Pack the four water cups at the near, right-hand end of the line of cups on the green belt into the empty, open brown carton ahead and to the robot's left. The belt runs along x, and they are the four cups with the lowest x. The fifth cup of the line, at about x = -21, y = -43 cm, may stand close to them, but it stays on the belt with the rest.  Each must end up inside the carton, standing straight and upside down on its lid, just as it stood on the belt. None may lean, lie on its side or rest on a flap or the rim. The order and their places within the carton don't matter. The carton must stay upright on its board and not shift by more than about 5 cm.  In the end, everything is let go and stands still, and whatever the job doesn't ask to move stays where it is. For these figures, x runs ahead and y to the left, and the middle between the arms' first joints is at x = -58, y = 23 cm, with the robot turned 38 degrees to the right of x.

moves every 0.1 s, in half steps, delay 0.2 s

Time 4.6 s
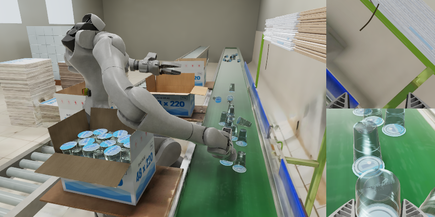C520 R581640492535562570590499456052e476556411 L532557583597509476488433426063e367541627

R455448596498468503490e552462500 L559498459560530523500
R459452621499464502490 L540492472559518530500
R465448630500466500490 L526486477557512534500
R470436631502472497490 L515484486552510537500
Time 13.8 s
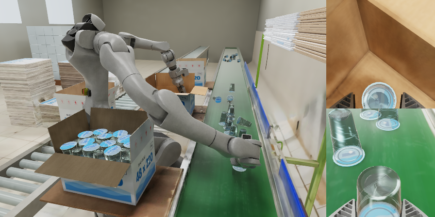C520 R594645483522562575596500472051e496563428 L544615656537592512538497408053e442502625

R464416540496486502490 L499356494
R447440573495480504490 L499358487501502498500
R448456603499476502490 L498374454502510497500
R445470621499474502490 L498386424502516497500
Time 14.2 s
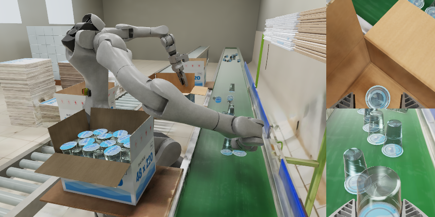C520 R590626492517562576598500479051e494554419 L543589655537592512538497408053e437490626

R449464629500478500490 L496422393502520497500
R456448629500482497490 L498448380502522497500
R444450625500486500490e511510515 L499468368501524496500
R442446621500490500490e509518519 L499476368501524496500
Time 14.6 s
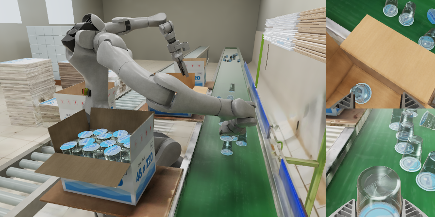C520 R581621512505563577600500493051e497550419 L542574639539592509528498404053e432482626

R441440623503494500490 L497480364502524497500
R439440619 L497480364502524497500
R436438616 L498480363501524496500
R433438614e526518536 L499480361501524496500
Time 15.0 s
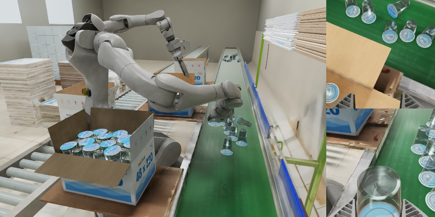C520 R568609539501563578600500499051e500552423 L541569609542591503509499400053e430478626

R437434612e531528549 L499482368501522496500e515464472
R436430616 L497484377501522496500e518462468
R440426610 L499482408501516496500
R446426602502502497490 L500488436501510498500
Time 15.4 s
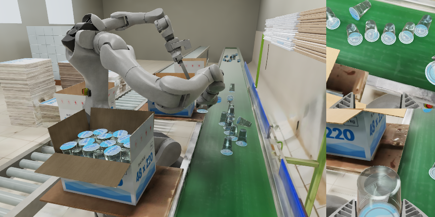C520 R554599560500564577600501499051e505556431 L541566584545589497494500400053e433474622

R461442575 L499494467
R469458554 L499496484e498474486
R483480527 L499498494e494478488
R490490510e508494503 L501492496
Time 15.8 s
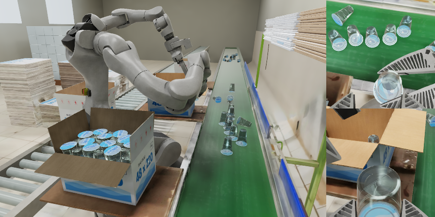C520 R547589575502563577600500498051e511559442 L540566576545589496490501401053e434471619

R494500501e504492495 L501496496
L501498496
R498498503
R498498503
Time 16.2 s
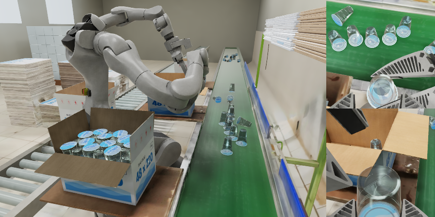C520 R545588576501563577600500498051e512560444 L541565576545589496490501401053e434469618

hold
hold
hold
hold
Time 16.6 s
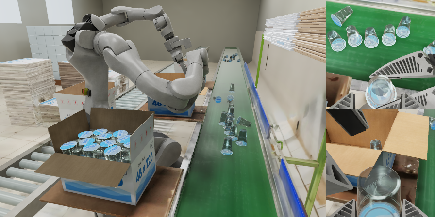C520 R545588577502563578600500498051e513559444 L541565576545589496490501401053e434469618

hold
L504512498
L510524497
L521544495
L528556495
Re505486489 L524548495
